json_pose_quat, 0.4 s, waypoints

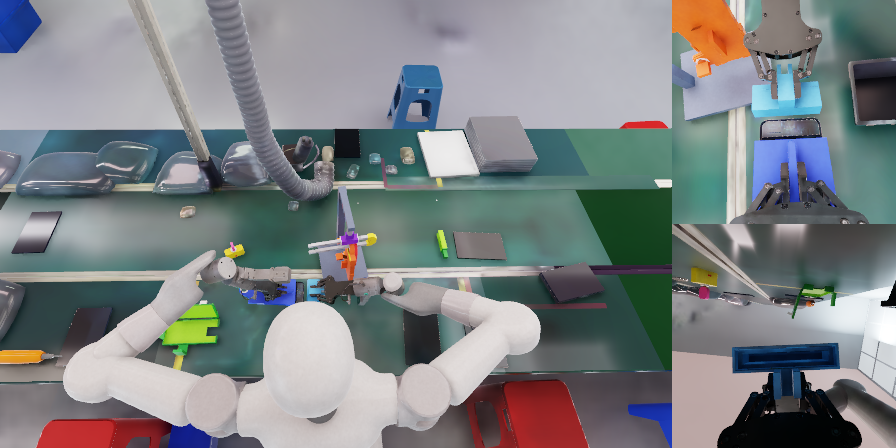R 358 17 151, 6 95 -29, -99 2 -15, 20. L 354 119 177, 10 -59 -80, -99 3 -15, 8. Camera -97 -16 1244, 55 -3 -84, -4 -100 2
{"right": {"position": [0.358, 0.017, 0.151], "rotation": [0.464, -0.592, 0.543, 0.372], "gripper": 0.020}, "left": {"position": [0.354, 0.119, 0.177], "rotation": [0.172, 0.644, -0.696, 0.267], "gripper": 0.008}}

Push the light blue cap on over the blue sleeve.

{"right": {"rotation": [0.464, -0.593, 0.543, 0.373], "gripper": 0.000}, "left": {"position": [0.360, 0.147, 0.154], "rotation": [0.203, 0.673, -0.643, 0.303], "gripper": 0.000}}
